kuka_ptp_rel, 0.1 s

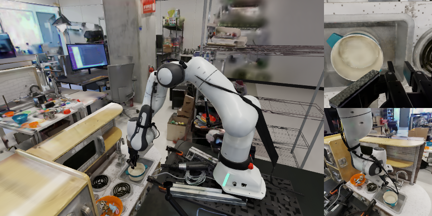R joints -10 53 6 -116 -8 172 -2, 558 -8 98, 5 7 -100, -5 100 7, 22. Camera 40 661 894, 39 -82 -42, -90 -43 0

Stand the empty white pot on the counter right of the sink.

PTP_REL {A1 -0.93, A2 0.56, A3 -0.12, A4 1.16, A5 -0.21, A6 -0.77, A7 -1.07}
GRIP(22.1)
